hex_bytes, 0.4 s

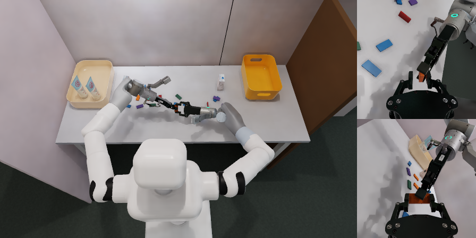R -11 1081 696, -96 12 24, 4 -82 58, 41. L -34 1078 705, 80 59 -9, 31 -54 -78, 26. Camera 1184, -1 87 50, 100 1 0

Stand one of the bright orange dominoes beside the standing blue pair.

7FF80B7FF8068037F9FFF7FD8077FB826802802ABB
